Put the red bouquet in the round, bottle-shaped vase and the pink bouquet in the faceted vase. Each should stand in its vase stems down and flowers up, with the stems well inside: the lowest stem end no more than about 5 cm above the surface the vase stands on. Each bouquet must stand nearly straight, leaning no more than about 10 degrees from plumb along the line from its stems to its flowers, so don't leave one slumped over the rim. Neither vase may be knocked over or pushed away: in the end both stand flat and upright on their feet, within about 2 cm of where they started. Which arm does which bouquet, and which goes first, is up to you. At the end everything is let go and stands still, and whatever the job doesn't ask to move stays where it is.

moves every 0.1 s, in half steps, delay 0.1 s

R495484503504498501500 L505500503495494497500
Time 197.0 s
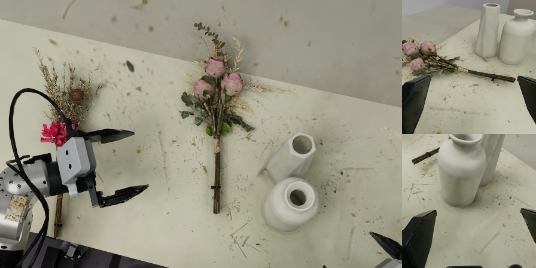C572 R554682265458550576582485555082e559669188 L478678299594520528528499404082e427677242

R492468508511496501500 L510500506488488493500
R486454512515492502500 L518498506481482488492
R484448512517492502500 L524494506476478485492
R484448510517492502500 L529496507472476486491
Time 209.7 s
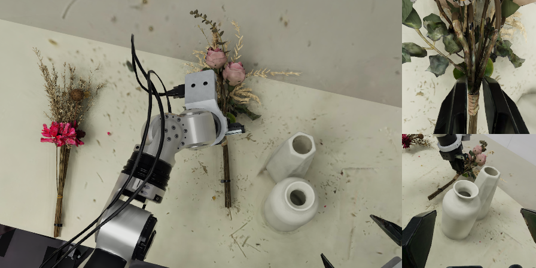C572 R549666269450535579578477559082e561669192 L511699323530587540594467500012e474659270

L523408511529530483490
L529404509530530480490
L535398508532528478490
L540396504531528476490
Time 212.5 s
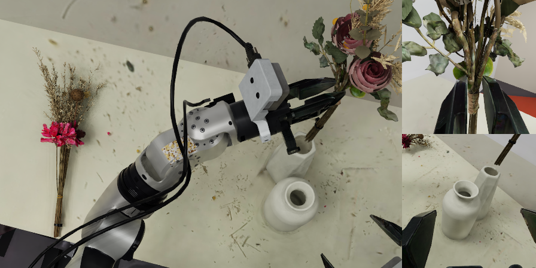C572 R549666269450535579578477559082e561669192 L545633309595484528526486404012e470661271

L494498508
L494496508
L494498510
L494498508
L496498507
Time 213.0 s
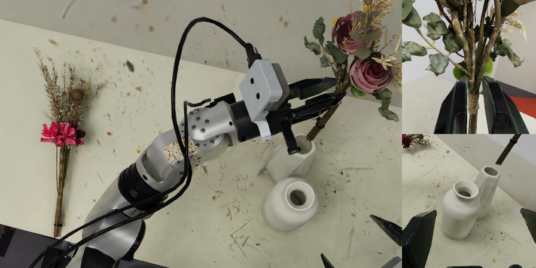C572 R549666269450535579578477559082e561669192 L544633310594483529527486405012e470661271

L497498503
hold
hold
hold
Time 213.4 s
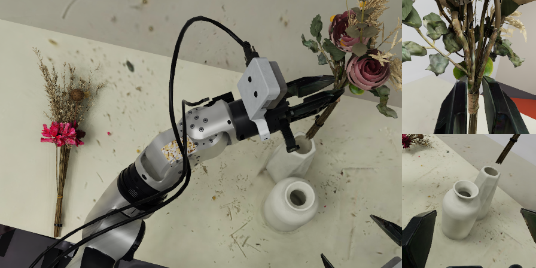C572 R549666269450535579578477559082e561669192 L544633310594483529527486405012e469662270

L495516495
L489530490500498500490
L488550484502494500490
L491558480506494499490
L495566479506494499490
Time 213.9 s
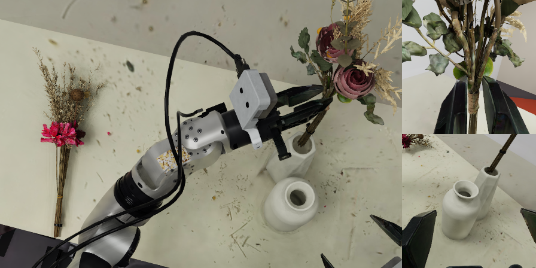C572 R549666269450535579578477559082e561669192 L541643309593484533530484406012e467668268

L497566478506496499490
L499552480506496499490
L501556485
L503558487
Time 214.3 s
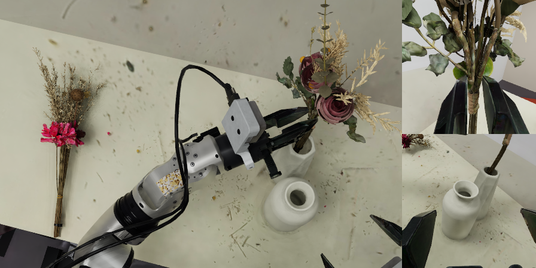C572 R549666269450535579578477559082e561669192 L540654307592482536534486407012e464676263

L502558491
L504550493
L504540493
L507534494
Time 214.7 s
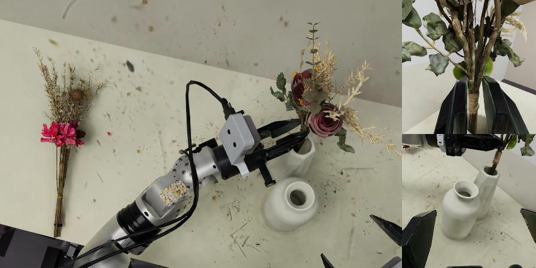C572 R549666269450535579578477559082e561669192 L539662307591482536534487407012e464679260

L506530492
L504524493
L506526492
L509530494
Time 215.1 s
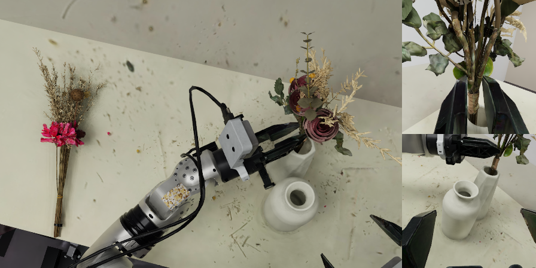C572 R549666269450535579578477559082e561669192 L539665307591479536534488407012e465680259

L509536494497504505490
L509542494496504507490
L507540494494502508490
L504512493
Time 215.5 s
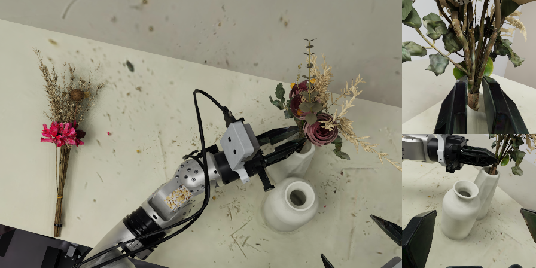C572 R549666269450535579578477559082e561669192 L540669307591481536534487407012e465681258

L504510493
L504510493
L504508493
L505504495
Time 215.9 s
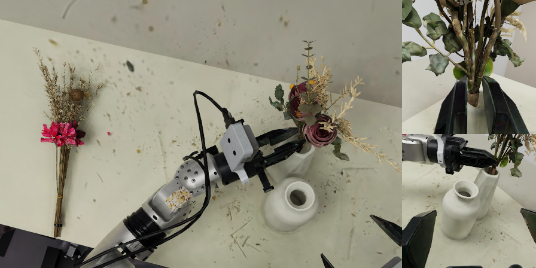C572 R549666269450535579578477559082e561669192 L540670306592481536534487407012e465681258

L505504495
L503502495
hold
hold
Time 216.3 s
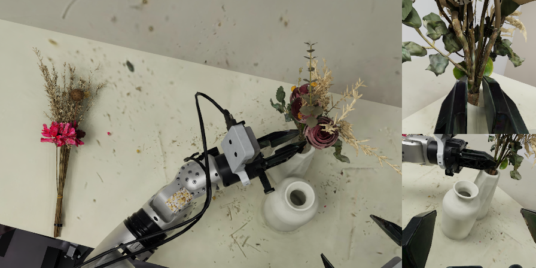C572 R549666269450535579578477559082e561669192 L540671306592482535533487407012e465681258

hold
hold
L500500500500500500519
L500500500500500500519
L500500500500500500514
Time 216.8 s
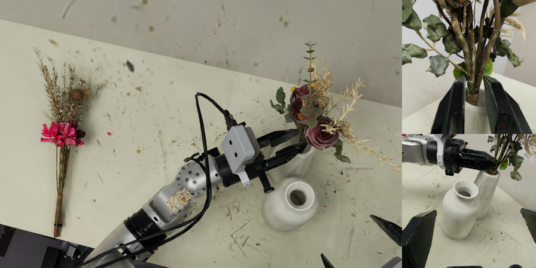C572 R549666269450535579578477559082e561669192 L540671306592482535533487407029e465681258

hold
hold
hold
hold
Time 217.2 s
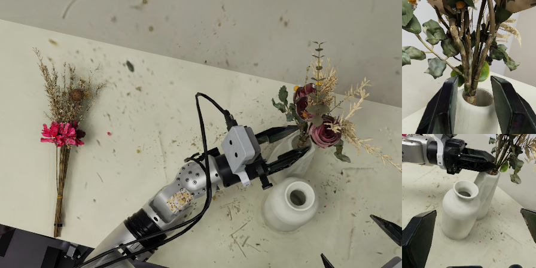C572 R549666269450535579578477559082e561669192 L540671306592482535533487407030e464682257

L478498493
L461498485
L465498484
L472492486
L471494491
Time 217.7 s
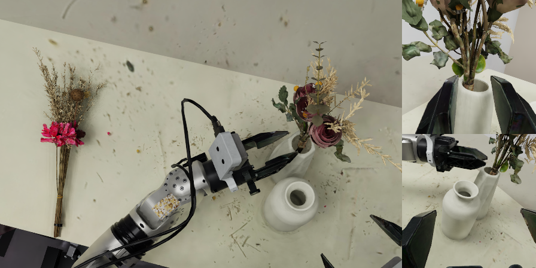C572 R549666269450535579578477559082e561669192 L535671303592482535533488406030e459683256

L471496491
L475496492
L480496495
L481498497
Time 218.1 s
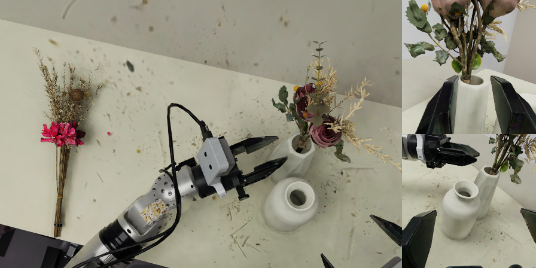C572 R549666269450535579578477559082e561669192 L531670301592482534533488406030e456684254

L483498496
L481500497
L483500498
L488500501
